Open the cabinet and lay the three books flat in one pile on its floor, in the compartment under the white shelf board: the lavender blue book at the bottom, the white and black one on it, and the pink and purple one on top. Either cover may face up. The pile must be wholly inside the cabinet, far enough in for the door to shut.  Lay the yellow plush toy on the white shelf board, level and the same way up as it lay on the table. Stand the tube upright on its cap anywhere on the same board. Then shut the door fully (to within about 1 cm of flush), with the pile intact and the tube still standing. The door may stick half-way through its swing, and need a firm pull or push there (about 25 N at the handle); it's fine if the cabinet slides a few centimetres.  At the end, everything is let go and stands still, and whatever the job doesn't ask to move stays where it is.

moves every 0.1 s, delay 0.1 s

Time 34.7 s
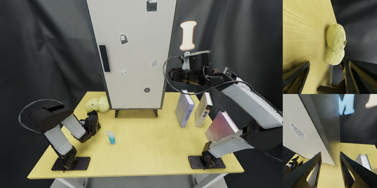C538 R543568387466532589594519529047 L409666391473531591494405530098

R472460496516496508500 L497503496498499501500
R464457493517494509500 L497504495497499502500
R471462496515495508500 L497502496
R470463497514496508500 L497501494498499502500
R468463496515496508500 L497500493497498502500
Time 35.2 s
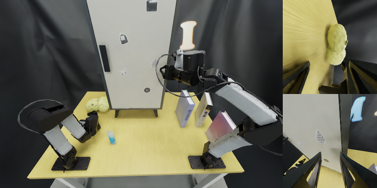C538 R530561385458520589590518539047 L409667391473532591495405532098

R461462494516495509500 L496499491497498502500
R473467495513496508500 L495499493498498501500
R473467496513497509500 L495497493499498501500
R470466496514497509500 L495497492499498502500
R466466494514496509500 L496494492
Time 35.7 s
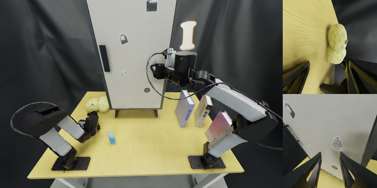C538 R517557384452508587587517547047 L410666389474534590495406534098

R461469495515496509500 L497491492501498501500
R462468495516496510500 L499489493502499500500
R469467494515497510500 L499490494
R468468493515497511500 L501486500504500499500
R466468492516496511500 L503483505506501498500
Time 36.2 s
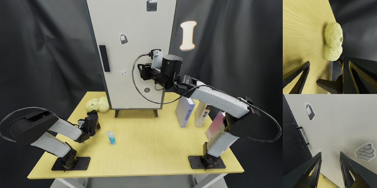C538 R500555383446496584583513554047 L412662388476532592495405531098

R474469492514497511500 L503483507506501498500
R471472492515496511500 L502482514507502498500
R468472491517496512500 L501482521507502498500
R476473491514496511500 L499486518506501499500
R472477489515495510500 L498489520505501500500
